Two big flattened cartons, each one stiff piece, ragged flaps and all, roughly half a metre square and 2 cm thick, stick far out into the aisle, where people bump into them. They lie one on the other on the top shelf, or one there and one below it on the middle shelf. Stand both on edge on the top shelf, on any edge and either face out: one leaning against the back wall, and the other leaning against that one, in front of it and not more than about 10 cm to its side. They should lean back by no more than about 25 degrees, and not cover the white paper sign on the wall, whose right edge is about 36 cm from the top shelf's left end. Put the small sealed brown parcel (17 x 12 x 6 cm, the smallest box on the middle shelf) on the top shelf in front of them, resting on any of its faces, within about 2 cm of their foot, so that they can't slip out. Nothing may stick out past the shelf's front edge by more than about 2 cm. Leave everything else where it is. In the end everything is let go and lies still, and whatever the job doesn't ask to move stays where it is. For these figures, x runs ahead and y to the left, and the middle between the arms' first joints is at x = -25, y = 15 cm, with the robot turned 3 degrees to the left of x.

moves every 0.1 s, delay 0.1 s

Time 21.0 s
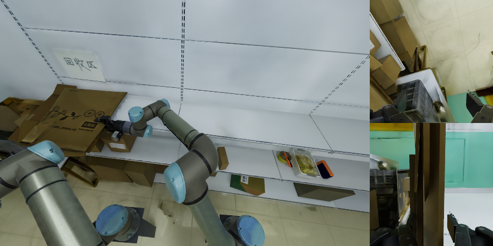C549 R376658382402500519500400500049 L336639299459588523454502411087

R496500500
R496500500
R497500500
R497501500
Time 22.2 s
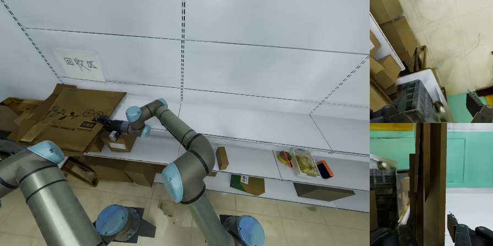C549 R373658382402500519500400500049 L336639299459588523454502411087

R499501499500500500460
R499501499500500500460
R500500499500500500467
R500500500500500500480
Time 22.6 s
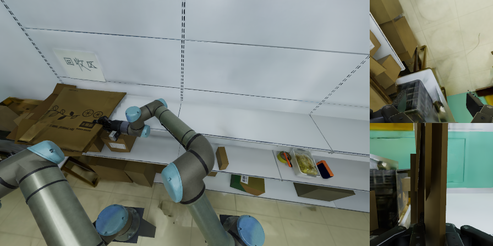C549 R373659382402500519500400500019 L336639299459588523454502411087

R500500500500500500480
R500500500500500500480
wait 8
R503495499
R506490498
R509485497
R510482498500500500490
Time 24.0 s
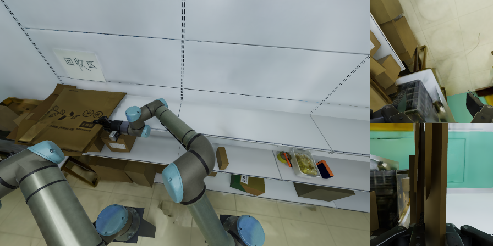C549 R373657382402501519499400501019 L336639299459588523454502411087

R510482498
R510483498500499499490
R510483498
R509484498
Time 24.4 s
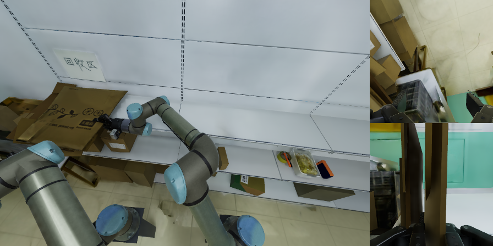C549 R377653381402502518498400501019 L336639299459588523454502411087

R511484497500500500490
R513488496
R515488496499500499490
R515488496
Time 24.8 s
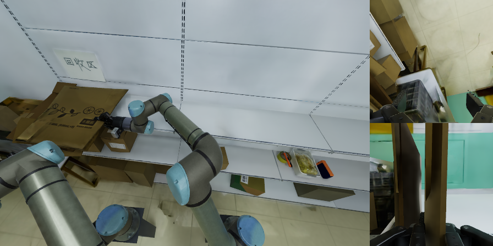C549 R380649379402503518498400502019 L336639299459588523454502411087

R514488496499500499490
R514489496
R514489496499500499490
R515489496
